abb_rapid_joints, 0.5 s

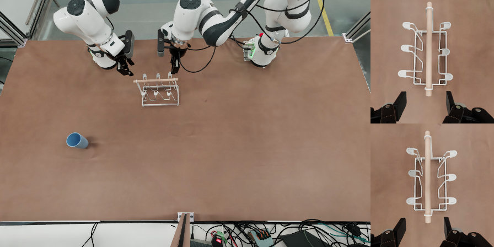R joints 28 -36 9 -155 22 127 -67, 278 -257 287, -1 26 -97, 100 3 0, 62. L joints -54 7 -11 -115 -6 134 28, 271 -49 288, 0 -25 -97, -100 -3 0, 62. Camera 858 28 1057, -35 -2 -94, 0 100 -2
T_ROB_R: MoveAbsJ [28.0,-35.6,9.1,-155.0,21.6,126.6,-67.0], vmax, fine, tool0;
T_ROB_R: g_MoveTo 61.8;
T_ROB_L: MoveAbsJ [-53.7,7.1,-10.7,-115.0,-5.6,134.2,28.1], vmax, fine, tool0;
T_ROB_L: g_MoveTo 62.4;

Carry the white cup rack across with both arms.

T_ROB_R: MoveAbsJ [27.9,-35.5,9.3,-155.2,21.7,127.0,-67.1], vmax, fine, tool0;
T_ROB_R: g_MoveTo 62.1;
T_ROB_L: MoveAbsJ [-53.6,7.6,-10.7,-114.6,-5.5,134.4,28.0], vmax, fine, tool0;
T_ROB_L: g_MoveTo 62.3;
